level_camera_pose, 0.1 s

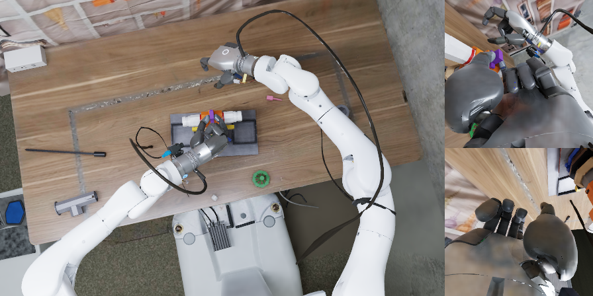R -28 1147 421, -21 98 -7, 50 4 -87, 49, tips -55 -130 241, -52 -191 240, -11 -127 172, 11 -127 167, 23 -134 139. L -32 1105 276, -6 14 99, 99 -12 7, 9, tips -65 154 216, -67 174 219, -32 148 127, -13 151 125, 2 166 111. Camera 1384, 0 99 16, 100 0 0
R493787355479598493550504413049t500500500i500500500m500500500r500500500l500500500 L492776319494514599599488507009t500500500i500500500m500500500r500500500l500500500

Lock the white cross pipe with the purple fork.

R493787355479598493550504413050 L492776319494514599599488507021
